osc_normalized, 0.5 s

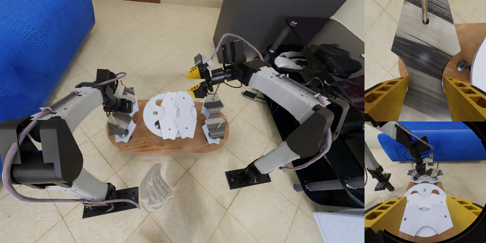R 358 -53 444, 14 91 -39, 99 -15 0, 75. L 398 263 262, 37 -5 -93, -16 -99 -1, 61. Camera -31 75 835, 48 -15 -86, -17 -98 8

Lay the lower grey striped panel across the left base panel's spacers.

[0.000, 0.000, 0.000, 0.000, 0.000, 0.000, -0.62, 0.000, -0.003, 0.001, 0.002, -0.007, 0.000, -0.63]
